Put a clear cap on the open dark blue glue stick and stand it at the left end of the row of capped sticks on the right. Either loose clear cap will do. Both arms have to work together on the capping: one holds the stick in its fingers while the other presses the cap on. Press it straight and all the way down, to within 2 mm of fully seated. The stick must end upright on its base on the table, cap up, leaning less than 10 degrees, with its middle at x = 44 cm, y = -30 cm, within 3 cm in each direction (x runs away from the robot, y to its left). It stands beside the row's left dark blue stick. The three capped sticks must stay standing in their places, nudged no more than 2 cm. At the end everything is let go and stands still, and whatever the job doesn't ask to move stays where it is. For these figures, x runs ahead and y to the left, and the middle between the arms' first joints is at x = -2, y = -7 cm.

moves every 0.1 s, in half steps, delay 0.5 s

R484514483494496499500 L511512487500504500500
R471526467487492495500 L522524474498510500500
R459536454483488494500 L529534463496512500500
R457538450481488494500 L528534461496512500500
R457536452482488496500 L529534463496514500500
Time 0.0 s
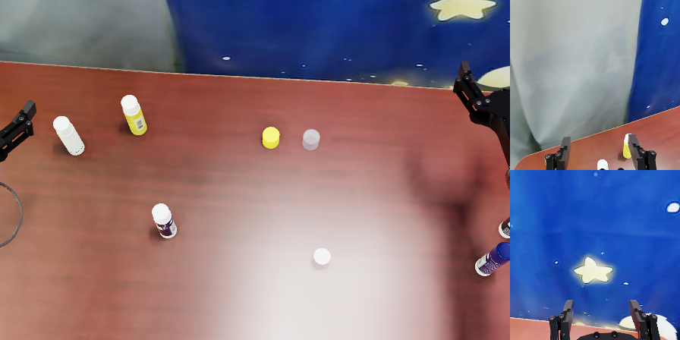C569 R567680358494527596600500506070e566704226 L425678347534527590593503464070e421706221

R457534454484488496500 L529534463498514500500
R457536452483488494500 L528536461498512500500
R457538452481488494500 L528536461496512500500
R457536452481488494500 L530534461496512500500
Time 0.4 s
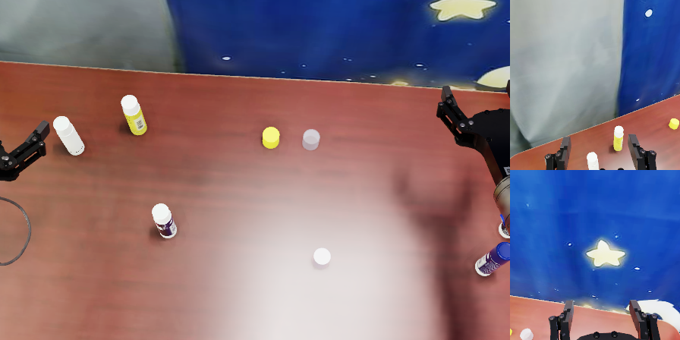C569 R561685351490536593599498512070e567705223 L429683342540528587590503457070e422705215

R457536452483488494500 L530536461496514500500
R457536454484488496500 L531536463496514500500e490484461
R457538452482488496500e629448506 L529536463496512500500
R461540449477488492500e643434523 L530538461496514502500
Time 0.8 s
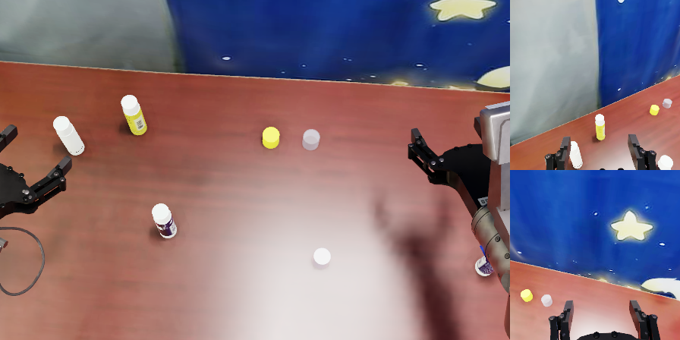C569 R552693342484548586598497520070e570705218 L435690334548529583586503449070e422704207

R462542443475488488500e625434530 L530536461496514500500
R460550436475486486500e599440529 L529538463496514500500
R458552434475484486500e569452528 L529540465496516500500
R461540449481486490500 L529540467494516501500
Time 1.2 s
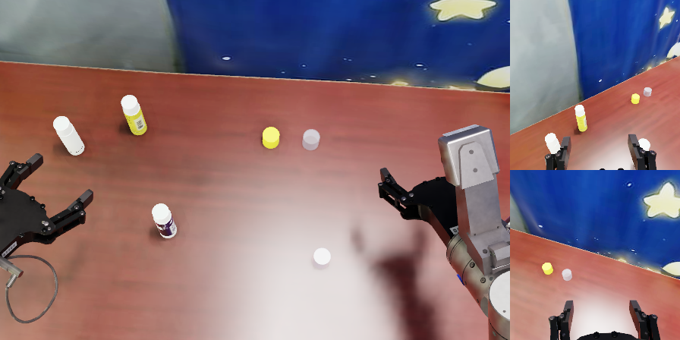C569 R544699333478557579596498528070e576703215 L441696327555531577581502441070e422701200

R462532457481486492500 L527550471496512500500e484484477
R460534456477482492500e535460551 L528562473498508500500e493482471
R479522474485488491500e532462543 L520552478
R489524487495496494500 L513544491
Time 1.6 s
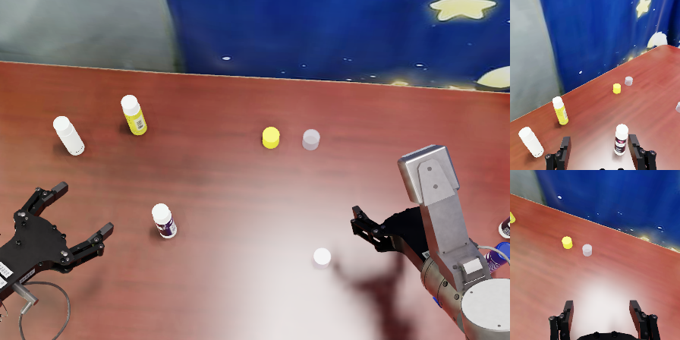C569 R535708323475569568593499536070e594694219 L447703320563533571574501433070e421699194

R484534483498498498500 L508542499
R482540476494498499500e515486505 L508542499
R484534477e519478510 L506534501
R495520490 L506522501
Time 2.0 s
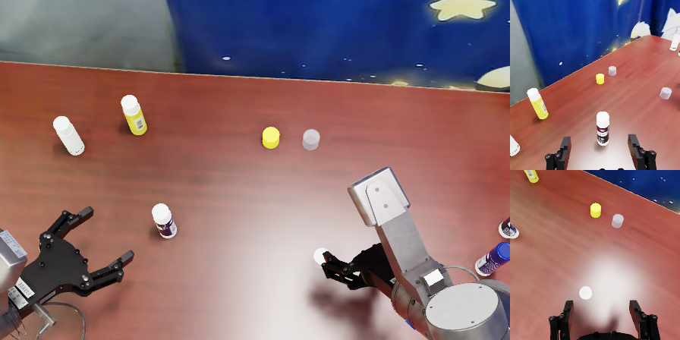C569 R527715313472580553589500546070e600688226 L452712315568534565569501428070e420696190

R500518496 L504516504e490498501
R500518500 L502514504e488498501
R500520498e521472514 L502516500
R500518498e524468518 L502514500
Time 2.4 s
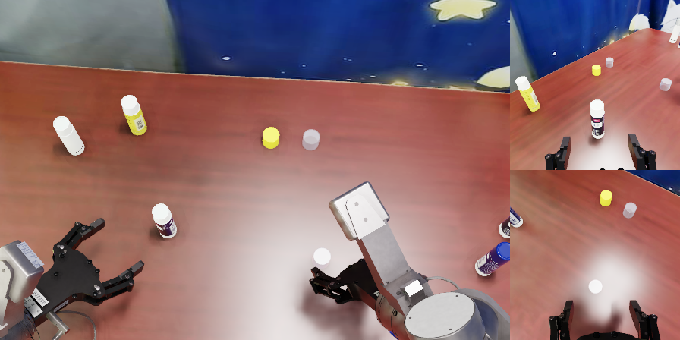C569 R524721309472582551588501547070e602685228 L454720314568534565569500428070e421696189

R506514503 L502512502
R504514502 L502512502
R502514500 L502510502
R502510500 L502506502
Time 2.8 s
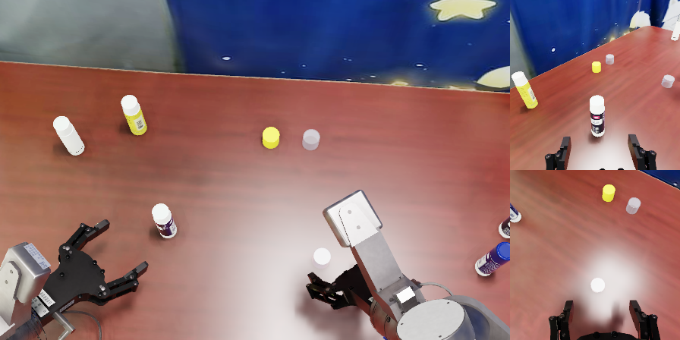C569 R523725308472582551588500547070e604683228 L454724314568534565569500428070e420696189

R500506498e507490505
Re507490505
R504500502
hold
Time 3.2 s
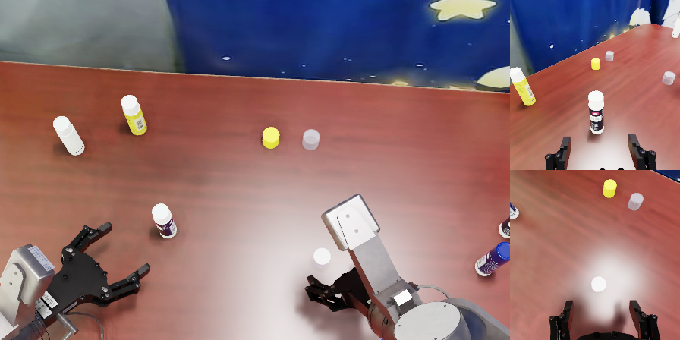C569 R523727308473582551588500548070e607680230 L455726314568534565569500428070e420696190

hold
hold
hold
R497508508500498500483 L509506509500500500484
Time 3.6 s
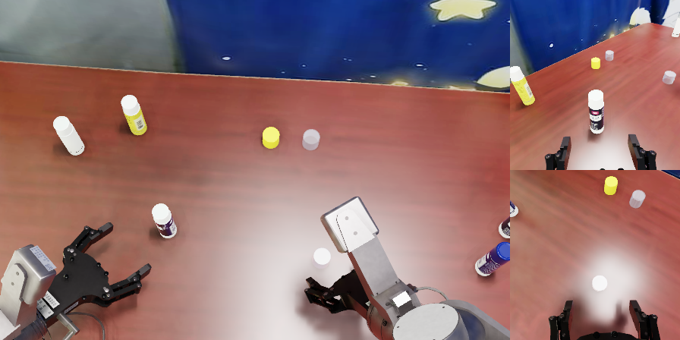C569 R523728308473582550588500548070e607679231 L455727315568534565569500428070e420696190

R491518515500498500483 L518514518500500500484
R486530521500500500489 L531522531500500500489
R484536522 L535524535
R487526513 L526514524
R489520511e494498517 L520514518
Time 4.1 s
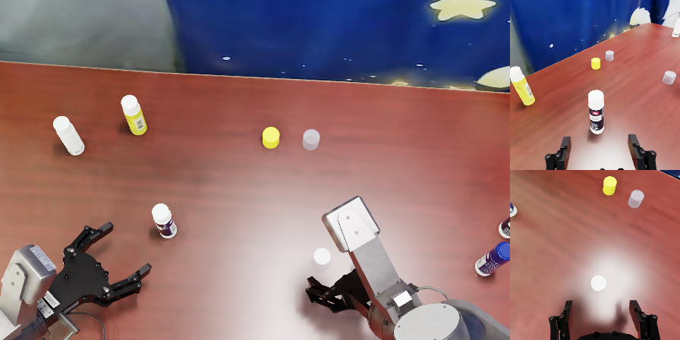C569 R523729308473582550588500548068e607679231 L455727315568534565569500428068e420697190

R489518513e494496519 L518516520
R491518513 L520514518e492506521
R491514511 L518508516e489504515
R491512509 L513508511
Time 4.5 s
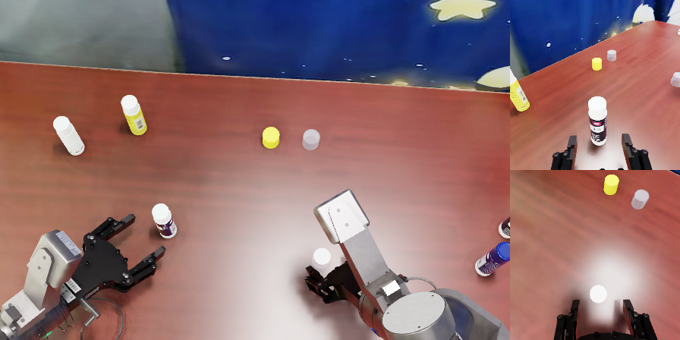C569 R522734312473582550588500548054e605681233 L460731320568534565569501428055e422700195

R493510507 L511508509
R495508507 L509508509
R493508507 L509506509
R493508507 L509506509
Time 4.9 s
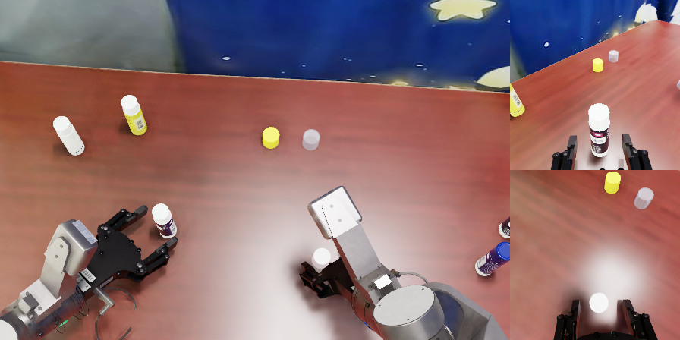C569 R520738315473582550588500548054e604681236 L464734324568534565569500428055e422701199

R492506503 L507506507
R496502502 L504502504
hold
hold
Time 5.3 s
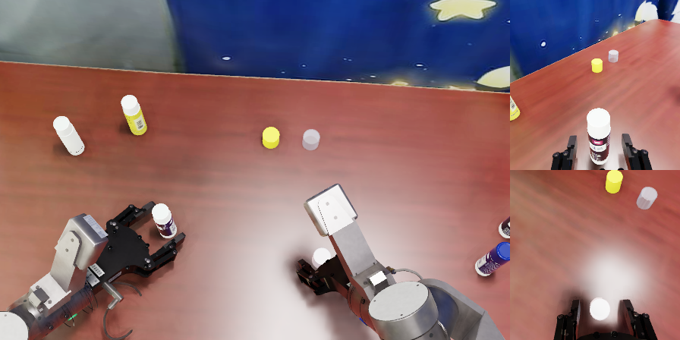C569 R519740316473582550588500548054e603681237 L466735326568535565569500428055e422702201

hold
hold
R498500500500500500460 L500500500500500500460
R498500500500500500460 L500500500500500500460
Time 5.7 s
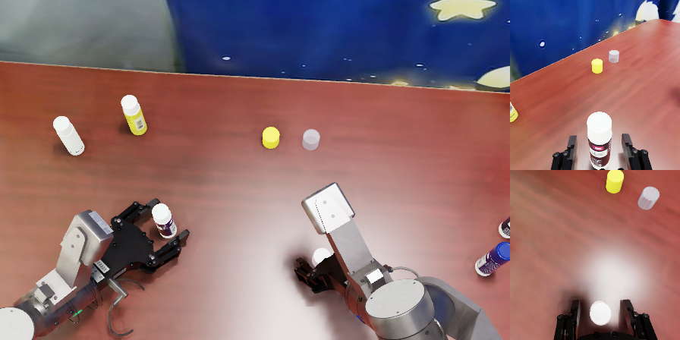C569 R519741317473582550588500548054e602682237 L467736327568534565569500428055e423702202

R500500500500500500460 L500500500500500500460
R500500500500500500476 L500500500500500500476
R500500500500500500476 L500500500500500500477
R500500500500500500476 L500500500500500500477
L500500500500500500477
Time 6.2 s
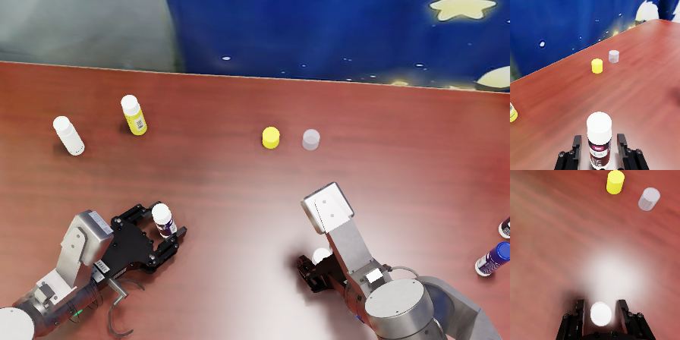C569 R519741317473582550588500548033e602682238 L467736327568534565569500428034e423702202

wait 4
R506480499 L510476499
R512460501 L520454500
R520442504 L544454500502502498490
R523436506 L562468500500504500490
R523442506 L566476500500506500490
R533450507502498500477 L568480502502508498490e500504516
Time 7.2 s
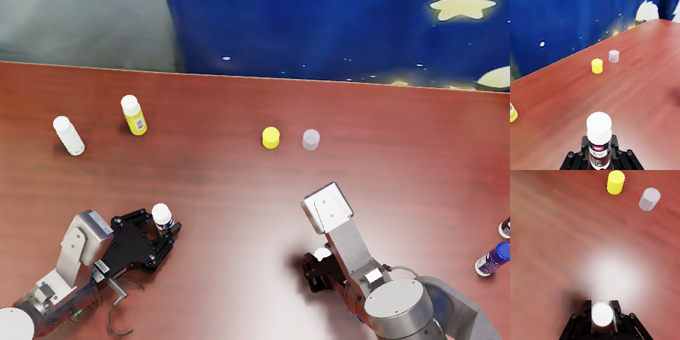C569 R519741317473582550588500548024e602682238 L467736327568535565569500428024e423703202

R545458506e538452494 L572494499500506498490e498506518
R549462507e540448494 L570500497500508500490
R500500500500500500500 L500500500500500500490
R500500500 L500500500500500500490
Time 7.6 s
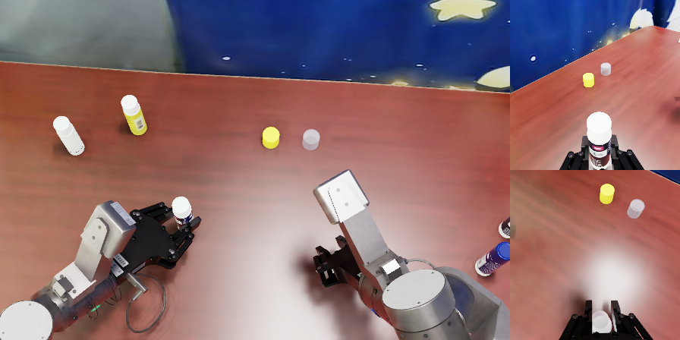C569 R522731317472582550588500548014e605678237 L476729327568535564568500427024e425703203

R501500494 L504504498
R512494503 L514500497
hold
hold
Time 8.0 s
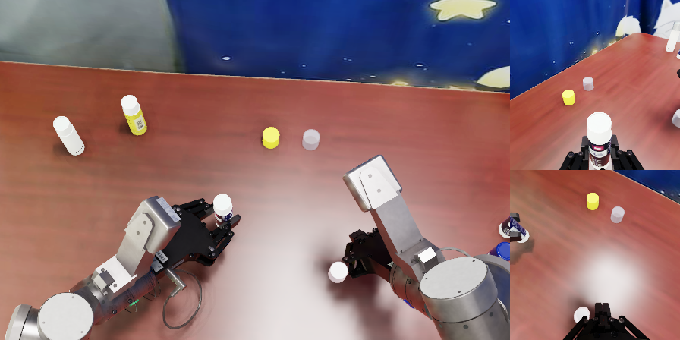C569 R529724318472582550588500548000e611671237 L488727328571534561565500424024e425704206

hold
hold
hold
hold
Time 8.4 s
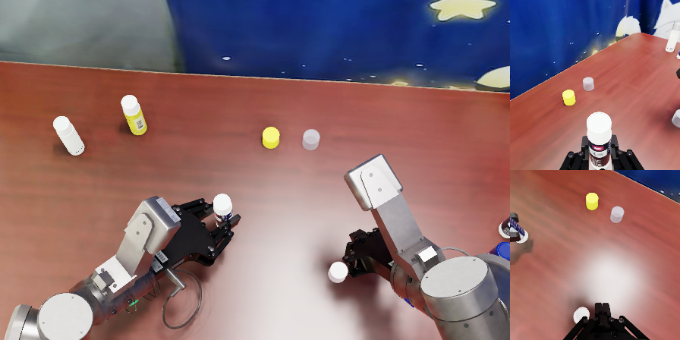C569 R529724318472582550587501549000e611671237 L488727327571534561565500424024e425704206

hold
R497508490500500500540
R496518480500500500540
R495532468500500498540
R494540462500502498526
R492546461500502498513
R492546463500500498505
R496532474
R495528490
R494526505
